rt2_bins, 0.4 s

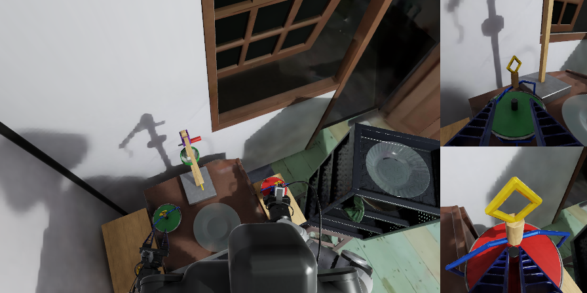R 445 -208 99, 88 -7 -46, -8 -100 0, 15. L 258 333 154, 99 -17 0, -17 -99 0, 47. Camera 48 59 1342, 46 -1 -89, -4 -100 -1

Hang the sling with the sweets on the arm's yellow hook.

0 111 129 137 128 128 129 181 161 120 129 128 128 128 137
